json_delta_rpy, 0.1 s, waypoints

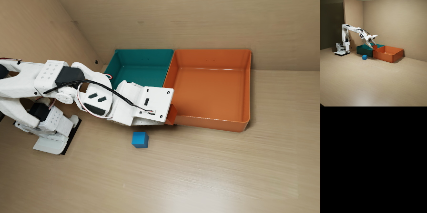R 294 46 113, 71 7 -70, -15 -96 -24, 31. Camera 403 -98 396, -33 46 -82, 94 25 -24

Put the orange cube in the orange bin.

{"arm": {"position": {"x": 15.3, "y": 58.2, "z": -1.3}, "rotation": {"roll": -0.3, "pitch": -1.3, "yaw": 8.3}, "grip": 0.00}}
